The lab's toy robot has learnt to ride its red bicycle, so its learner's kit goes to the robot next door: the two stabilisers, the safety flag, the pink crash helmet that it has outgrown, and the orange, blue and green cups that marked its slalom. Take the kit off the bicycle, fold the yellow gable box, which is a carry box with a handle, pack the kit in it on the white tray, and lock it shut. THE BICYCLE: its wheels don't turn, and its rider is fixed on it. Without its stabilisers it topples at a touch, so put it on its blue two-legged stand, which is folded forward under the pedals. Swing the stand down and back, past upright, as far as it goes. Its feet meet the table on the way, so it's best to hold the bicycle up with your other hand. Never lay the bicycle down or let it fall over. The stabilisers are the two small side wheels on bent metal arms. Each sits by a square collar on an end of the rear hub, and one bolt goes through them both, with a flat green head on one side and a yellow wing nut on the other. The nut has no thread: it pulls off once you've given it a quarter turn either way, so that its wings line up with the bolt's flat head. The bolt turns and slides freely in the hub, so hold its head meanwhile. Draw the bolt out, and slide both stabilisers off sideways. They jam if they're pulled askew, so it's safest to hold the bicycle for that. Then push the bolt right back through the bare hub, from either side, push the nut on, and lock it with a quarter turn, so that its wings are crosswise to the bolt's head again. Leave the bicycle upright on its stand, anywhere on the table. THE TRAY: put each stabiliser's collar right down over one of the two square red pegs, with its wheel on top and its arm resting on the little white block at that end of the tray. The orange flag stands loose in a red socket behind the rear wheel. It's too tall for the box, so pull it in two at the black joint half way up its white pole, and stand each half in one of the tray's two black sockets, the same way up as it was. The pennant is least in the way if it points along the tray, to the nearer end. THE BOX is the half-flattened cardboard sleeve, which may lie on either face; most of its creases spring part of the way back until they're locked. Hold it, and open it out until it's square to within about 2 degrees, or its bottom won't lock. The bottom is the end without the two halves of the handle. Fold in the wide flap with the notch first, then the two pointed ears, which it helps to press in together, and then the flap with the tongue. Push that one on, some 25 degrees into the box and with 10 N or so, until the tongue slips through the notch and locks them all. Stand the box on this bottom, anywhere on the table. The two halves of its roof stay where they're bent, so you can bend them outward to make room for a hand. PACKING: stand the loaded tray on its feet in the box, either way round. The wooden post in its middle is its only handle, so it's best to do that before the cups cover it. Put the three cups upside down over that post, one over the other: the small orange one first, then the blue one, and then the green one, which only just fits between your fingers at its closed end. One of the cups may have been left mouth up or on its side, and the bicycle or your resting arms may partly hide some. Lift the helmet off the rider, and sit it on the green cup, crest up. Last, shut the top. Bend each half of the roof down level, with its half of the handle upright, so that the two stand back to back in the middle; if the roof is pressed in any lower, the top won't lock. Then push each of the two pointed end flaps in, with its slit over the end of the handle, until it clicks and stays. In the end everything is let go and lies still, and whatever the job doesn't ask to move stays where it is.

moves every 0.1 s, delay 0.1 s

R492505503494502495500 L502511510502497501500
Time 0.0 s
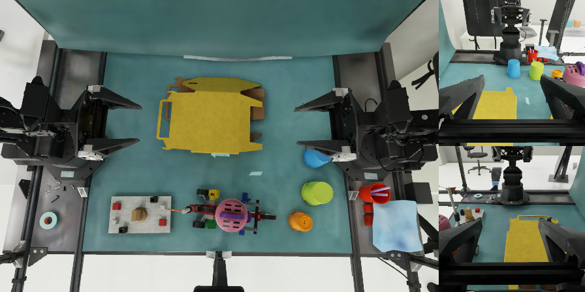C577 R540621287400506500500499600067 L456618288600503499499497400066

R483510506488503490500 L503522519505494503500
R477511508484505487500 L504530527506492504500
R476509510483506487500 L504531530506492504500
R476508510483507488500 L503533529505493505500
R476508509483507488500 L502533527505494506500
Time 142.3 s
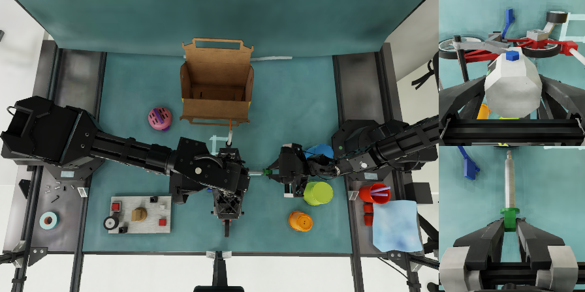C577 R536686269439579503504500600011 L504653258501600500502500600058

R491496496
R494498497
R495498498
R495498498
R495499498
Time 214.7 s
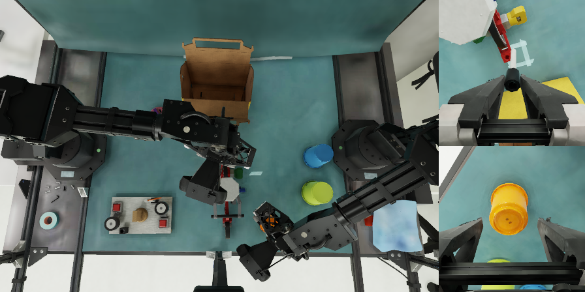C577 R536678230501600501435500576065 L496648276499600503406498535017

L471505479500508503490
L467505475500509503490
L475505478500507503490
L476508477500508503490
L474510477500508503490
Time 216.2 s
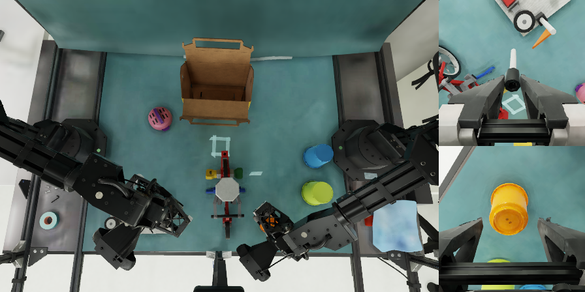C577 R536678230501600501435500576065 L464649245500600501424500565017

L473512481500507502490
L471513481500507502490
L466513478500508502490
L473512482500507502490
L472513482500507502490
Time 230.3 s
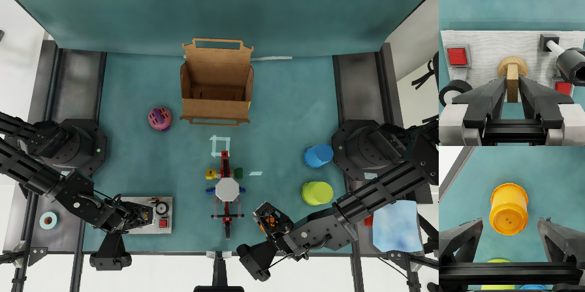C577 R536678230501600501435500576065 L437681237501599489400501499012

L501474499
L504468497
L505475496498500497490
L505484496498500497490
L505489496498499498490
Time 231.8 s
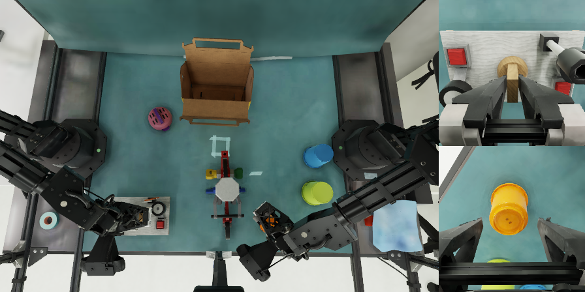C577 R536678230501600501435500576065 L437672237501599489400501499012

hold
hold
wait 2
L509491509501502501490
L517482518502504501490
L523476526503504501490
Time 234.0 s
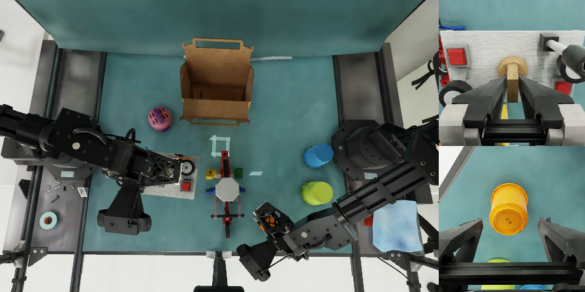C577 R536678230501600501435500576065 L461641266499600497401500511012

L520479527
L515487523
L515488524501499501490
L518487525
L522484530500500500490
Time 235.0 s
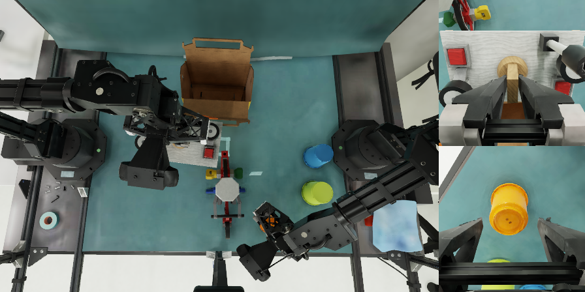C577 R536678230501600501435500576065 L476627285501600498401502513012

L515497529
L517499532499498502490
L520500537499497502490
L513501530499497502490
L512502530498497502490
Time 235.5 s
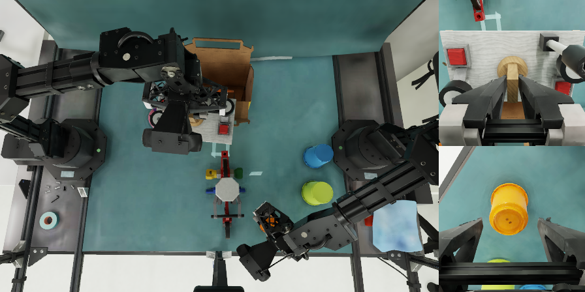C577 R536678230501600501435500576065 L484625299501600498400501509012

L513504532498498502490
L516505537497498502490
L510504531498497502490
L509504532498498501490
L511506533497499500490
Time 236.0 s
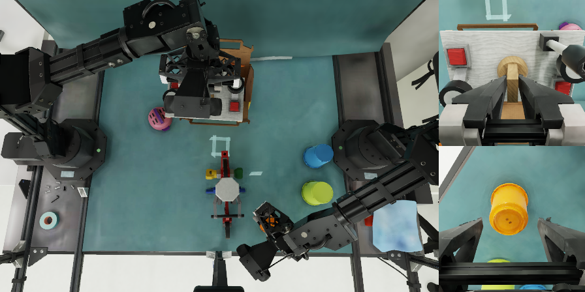C577 R536678230501600501435500576065 L489625311500600496400500506012

L513508537496499500490
L508506532497499500490
L505505528498499499490
L505504522498501498490
L505505519498501498490
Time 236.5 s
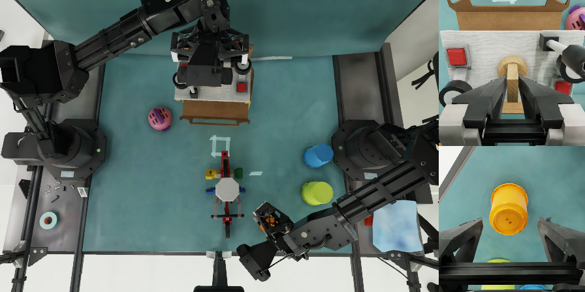C577 R536678230501600501435500576065 L494627323502600494400502505012

L504504518
L503503517498500499490
L501503514
L501503512
L500502510499501499490
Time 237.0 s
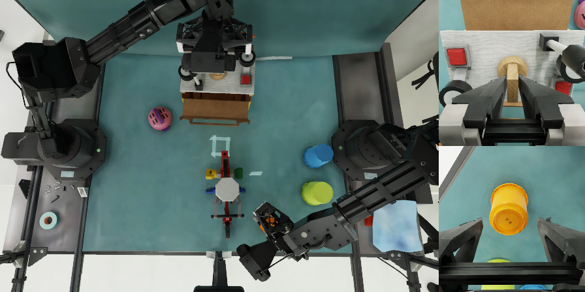C577 R536678230501600501435500576065 L497629330504600492400505506012

L501502510
L501501510
L500502509
L498502506
L498501503
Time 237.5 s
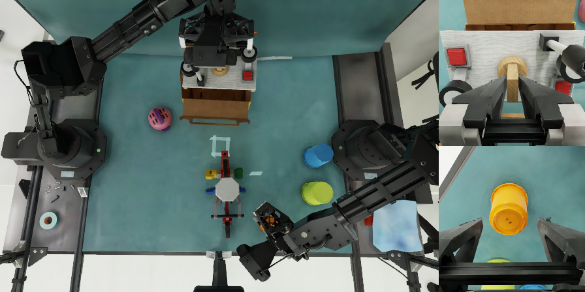C577 R536678230501600501435500576065 L498629332505600492400506507012

L498501502
L498501502
L498501502
L498501503
L498500503
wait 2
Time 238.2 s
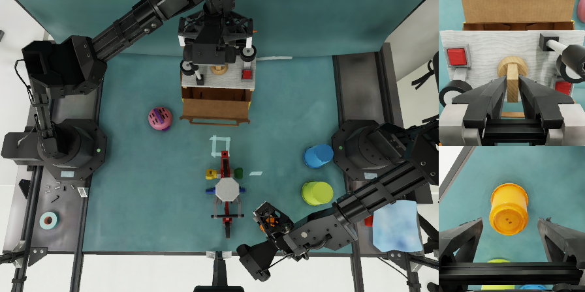C577 R536678230501600501435500576065 L497630333505600491400505507012

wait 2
L498505501499500502490
L496511504498499505490
L496509504499499504490
L497505504
L498510502
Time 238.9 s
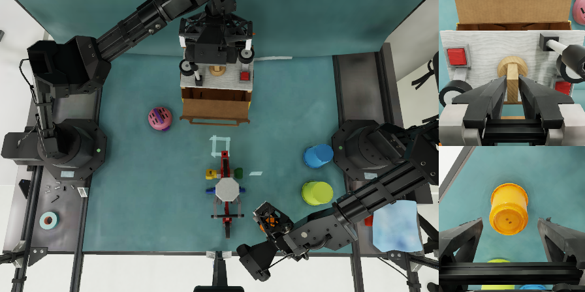C577 R536678230501600501435500576065 L496632334501599490400502507012

L499517501
L498518501
L497506500
L496501499
L496498499
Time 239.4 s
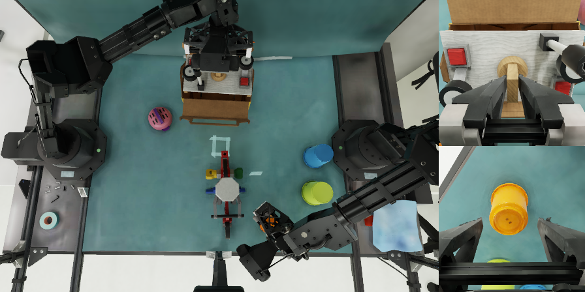C577 R536678230501600501435500576065 L497640334499599489400500506012

L496499499
L496499500
L496499499
L496499499
L496498500
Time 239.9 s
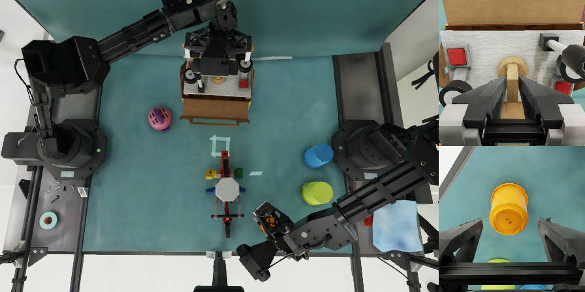C577 R536678230501600501435500576065 L497644334499599489400500506012

L496495500
L496493500
L496491499
L497490500
L497491499
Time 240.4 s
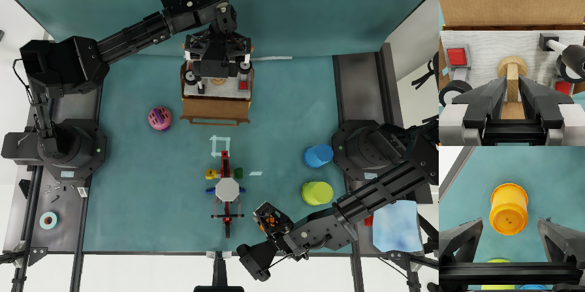C577 R536678230501600501435500576065 L497646334499599489400500506012

L496491500
L497493500
L498495500
hold
hold
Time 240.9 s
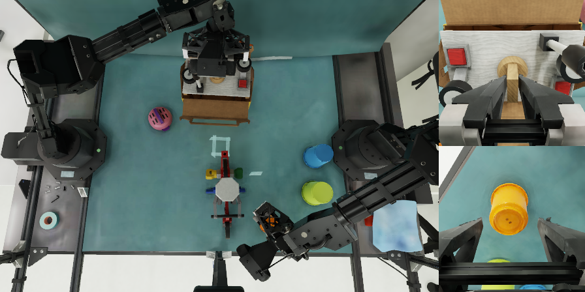C577 R536678230501600501435500576065 L496643334500599490400501506012

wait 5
R501502499 L501507500
R501503498 L501515500
R501513498 L501520500
R502524499 L501521500
R503524500 L501529500
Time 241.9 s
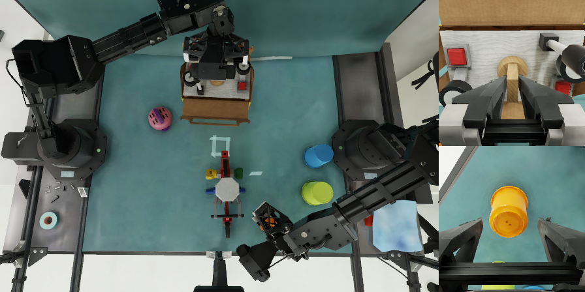C577 R535680229500600500435500576065 L496649334500599490400501506012

R504519501 L500536500
R504512501 L500530500
R504509501 L500532500
R504508501 L501537500
R504508501 L501533500
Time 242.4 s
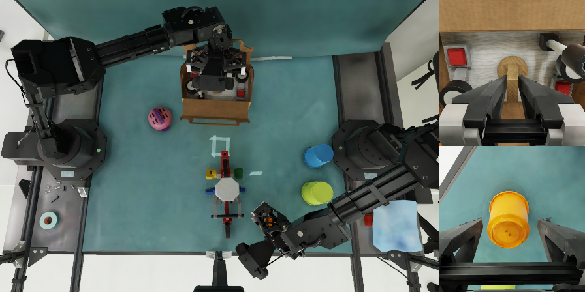C577 R535683229499600500435500576065 L497662334502600490400502506012

R504508502 L500537499
R504507502 L499544499
R503505501 L499541499498500503490
R503504500501500499460 L499533499498500503490
R502502500500500499460 L499526499498500503490
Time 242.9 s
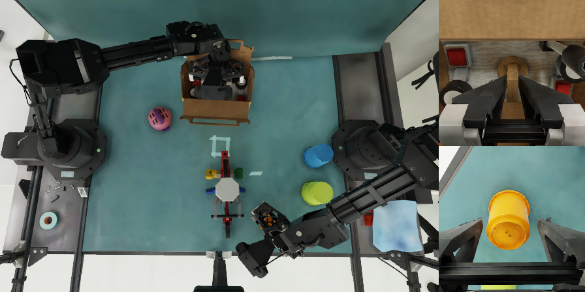C577 R536684230501600501435500576059 L497672334503600491400503506012

R502501499500499500460 L499525498
R501500500500499500460 L499524498
R501500499500499500460 L499520499
R501500499500500500460 L499516498
R500500500 L498514498
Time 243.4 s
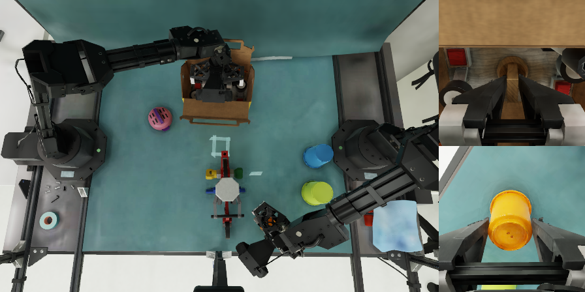C577 R536684230501600501435500576049 L497676334502600491400503506012

L498513498
R501492500 L498513498
R500486500 L499512498
R500482500 L499510499
R497478498 L499506499
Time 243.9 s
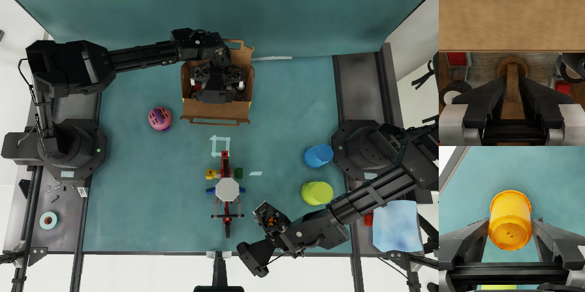C577 R538684231503600503435500576049 L497679334501599490400501506012

R494477497498500503490 L500503500
R494478496498500503490 L500502500
R494479497498500503490
R494480497498500503490
R493480497498500503490
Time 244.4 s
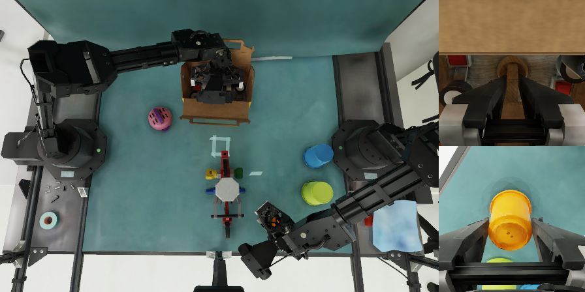C577 R538679231504600503435500576049 L497679334500599489400501506012

R493482497498500503490
R493484497498500503490
R494486497498500503490
R493487497498500503490
R493488497498500503490
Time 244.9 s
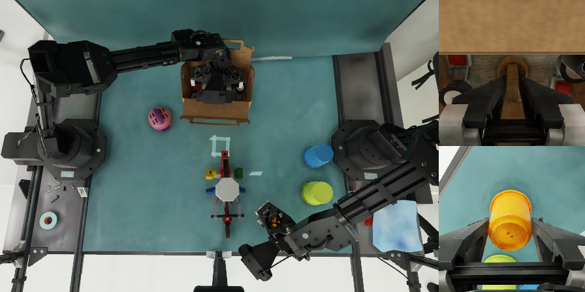C577 R538678230504600503435500576049 L497679334500599489400501506012

R493488497498500503490
R493488497498500503490
R495491498
R497495499
R499498500
hold
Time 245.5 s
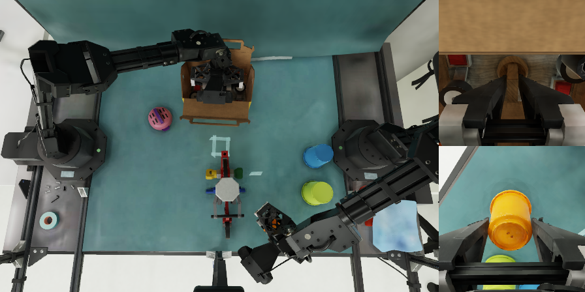C577 R537675229501600501435500576049 L497679334500599489400501506012

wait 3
L500500500500500500514
L500500500500500500512
L500500500500500500510
L500497500
L501482500
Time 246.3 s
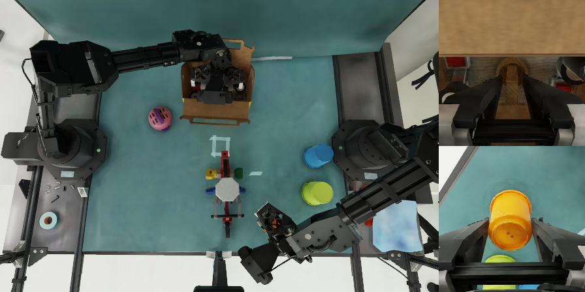C577 R537675229501600501435500576049 L497680334500599489400500506023

L500468500
L501455500
L502461501
R496487519502496498490 L502450501501500497500
R492474539504492497490 L502438501
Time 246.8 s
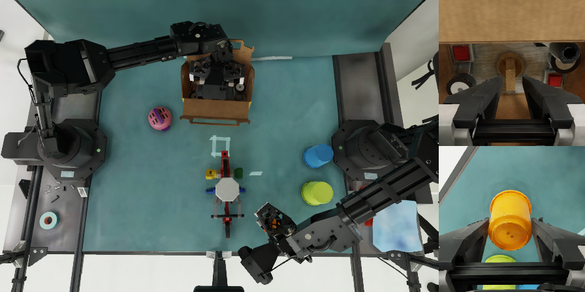C577 R537674230502600502433500574049 L496670334498599488400498507023

R487464552504491496490 L501426500501499497500
R485462556504491496490 L501424500502499497500
R486468548503492497490 L499446499
R487472539502493497490 L498466499
R488476533501493497490 L498479498501498498500
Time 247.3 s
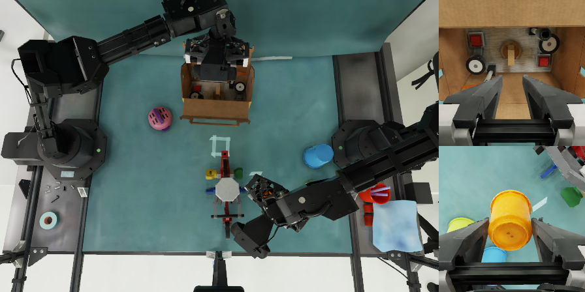C577 R531660250506600507423500564049 L496649334498599488400499507023

R492484522501496498490 L498483498
R490483522500496499490 L493483495501496498540
R488481524500494499490 L489483491501494499540
R485477530500494499490 L484484488501493500531
R488484524501497499490 L488487490501496500511
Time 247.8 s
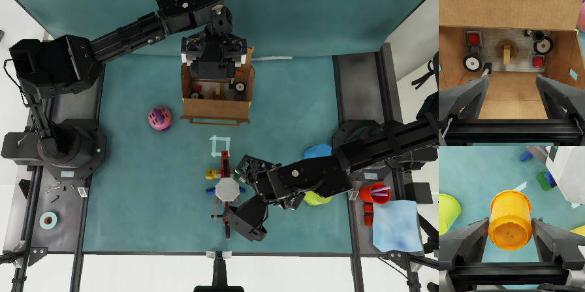C577 R525650263507599508416502555049 L493646333498599488400498499064

R488485523501496499490 L483487486501493500500
R487483524501494498490 L476487481501490500500
R484481529500494498490 L471486476501488500500
R488490523501497497490 L479487481501492500500
R488491523500497498490 L478489481501491500500
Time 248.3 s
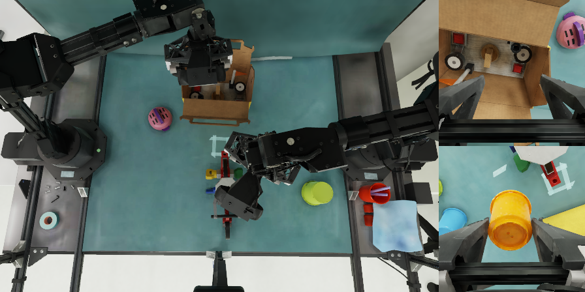C577 R520641273506599509412501548049 L485643328498599489401496486066

R487489526500494497490 L474490479502489499500
R485486531500493497490 L470488476502488499500
R489492525501497497490 L478490481502492499500
R489495525500497498490 L478492481501492498500
R487495529499494498490 L474493479502490497500
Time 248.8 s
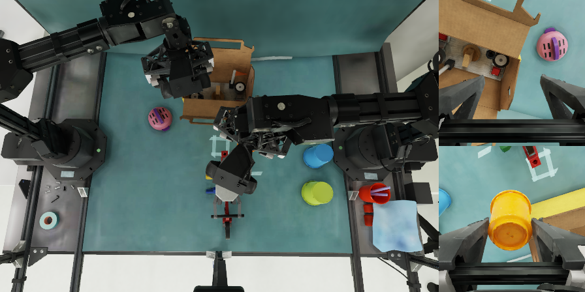C577 R515633285506599509408501540049 L474639320500600491405497469066

R484494535498493497490 L469491477502488497500
R488498528499497498490 L478493481501492498500
R488502527498497498490 L478495482501492497500
R486506529497494498490 L475495480502490496500
R483507536496493498490 L470493477502489494500
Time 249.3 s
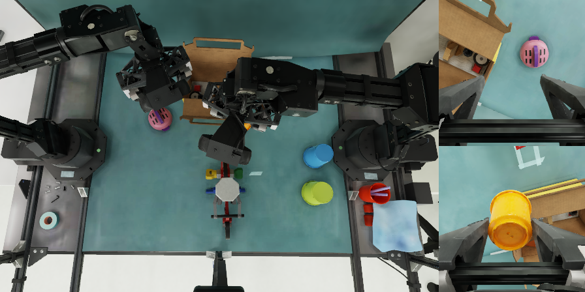C577 R509630297505600508405502530049 L462635313507600494412503453066

R488507529497496498490 L479496482501493496500
R488510528497496499490 L479497483501493495500
R486513528496494499490 L477498481501491494500
R483516533496493499490 L473496478501491492500
R488514528497497499490 L481498483500494495500
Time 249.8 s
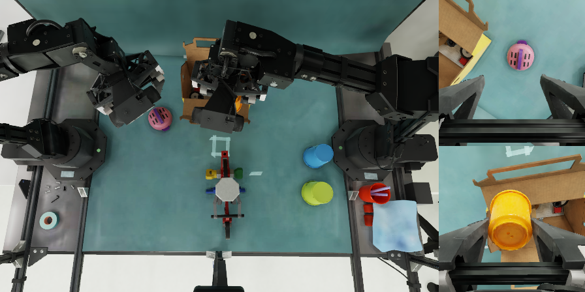C577 R503632311504600504402503520049 L451632305518598497421513441066

R489516527497497499490 L482499485500494494500
R488518528497495500490 L480500484500493493500
R487521531496494500490 L478498482500493491500
R490517527497496500490 L483500485499496494500
R492516523497497499490 L492504492499498498500
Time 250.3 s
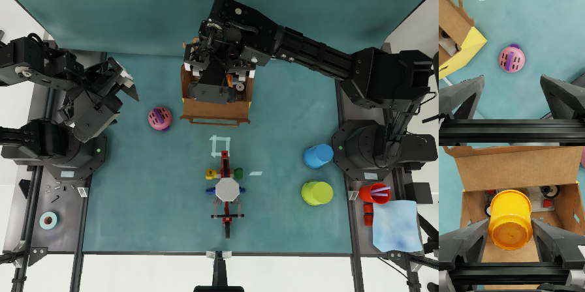C577 R499637325502600501401502513049 L442629299531595500429523433066

R493515518498496499490 L498506497
R494515515498497499490 L502506498
R496513514498498499490 L502506498
R497512512498498499490 L502506498
R497511510 L502506498
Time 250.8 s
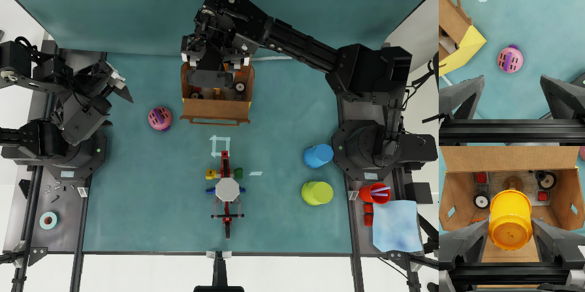C577 R497641331502600500400502508049 L441629299531595500430523432066

R498510508498499499490 L502505498
R498510507498499499490 L502504499
R498509507 L501502499
R498509507499499499490
R499508504
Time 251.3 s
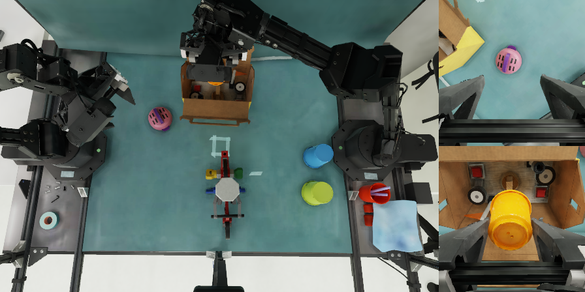C577 R496643335501600499400501506049 L442630298530595499430522432066

R500507502
R500506501
R500506501
R500505501
R500504501
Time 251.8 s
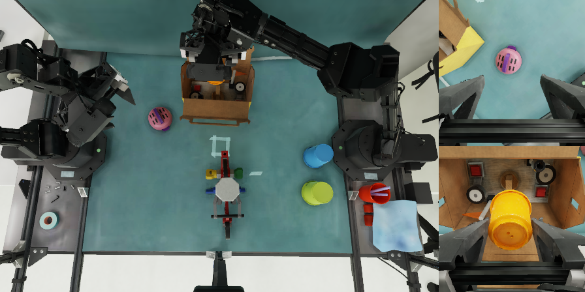C577 R496644335502600499400502506049 L442630298530595499430522432066

R500502500
hold
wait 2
R502502497499501501490
R505504493498503501490
R505502494
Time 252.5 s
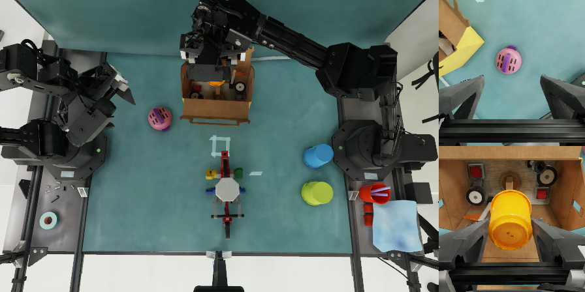C577 R496647335503600497400503506049 L442630298530595499430522432066

R504494496
R503507498
R503522498
R502522499
R503524499
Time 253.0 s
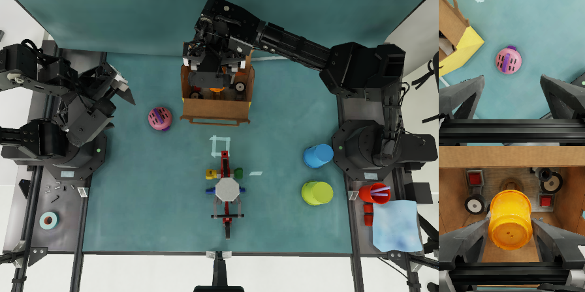C577 R496655334503600496400503507049 L442630298530595499429522432066

R502528499
R502523499
R502522499
R502521499
R502520499
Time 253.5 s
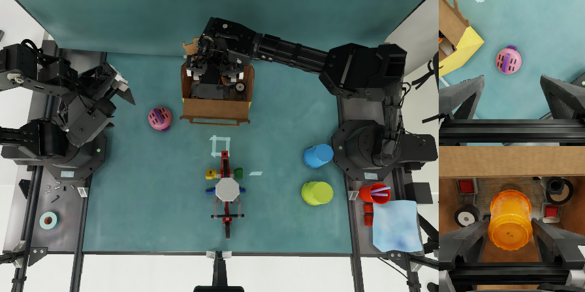C577 R496666334502600496400502508049 L442630298530595499429522432066

R502518499
R503513499
R503512499
R503512499
R503513499
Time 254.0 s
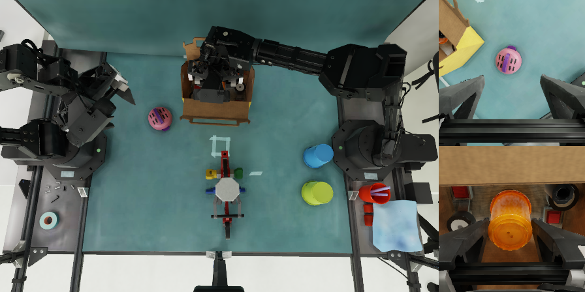C577 R496671334500600497400501508049 L442630298530595499429522432066

R503514499
R503514499
R503513499
R503512498
R503509498
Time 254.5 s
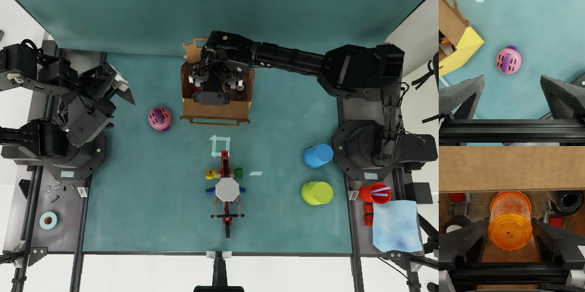C577 R496675334500600497400501508049 L442630298530595499429522432066

R503507498
R503505498
R503505498
R503505498
R503505498
R502503499
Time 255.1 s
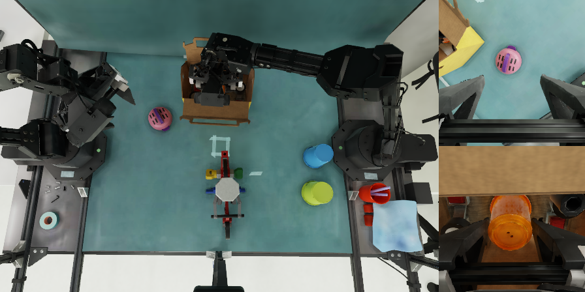C577 R497676334501600497400501508049 L442630298530595499429522433066

R501502499
hold
hold
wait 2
R500500500500500500514
R500500500500500500514
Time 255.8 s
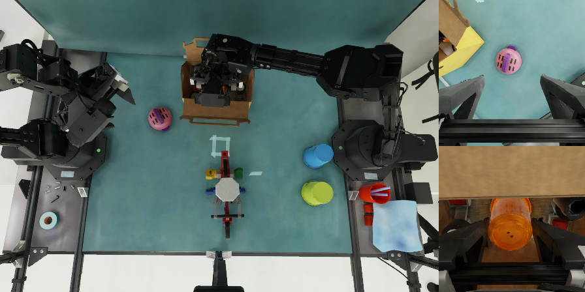C577 R497677334501600496400502508049 L442630298530595499429522433066

R500500500500500500512
hold
R500477500
R500454500
R498434501
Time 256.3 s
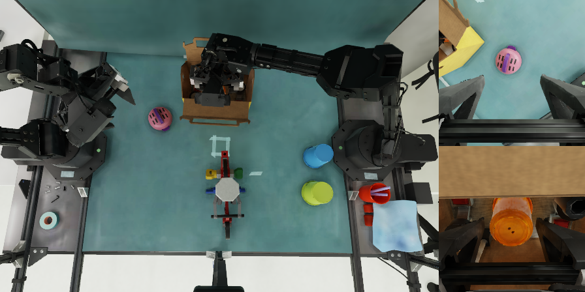C577 R498675333503600496400504508061 L442630298530595499429522433066

R497423501501500503500
R497429501501500504500
R498440501502501503500
R500458499502501503500
R502473497
